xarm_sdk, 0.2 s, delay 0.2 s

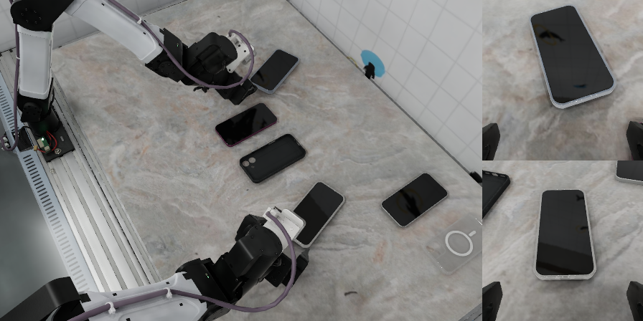R 305 -256 70, 80 24 -55, 29 -96 0, 91. L 464 149 56, 76 13 -63, 11 -99 -7, 91. Camera 69 -465 832, 29 45 -85, 84 -54 0
right.set_servo_cartesian([305.5, -255.7, 70.0, 179.7, -56.4, 16.9])
right.set_gripper_position(833)
left.set_servo_cartesian([463.6, 148.8, 55.9, -173.6, -50.5, 1.3])
left.set_gripper_position(833)

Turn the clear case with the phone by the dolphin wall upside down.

right.set_servo_cartesian([305.5, -255.7, 70.0, 179.7, -56.4, 17.0])
right.set_gripper_position(840)
left.set_servo_cartesian([473.2, 150.7, 70.7, -180.6, -55.3, 12.8])
left.set_gripper_position(843)
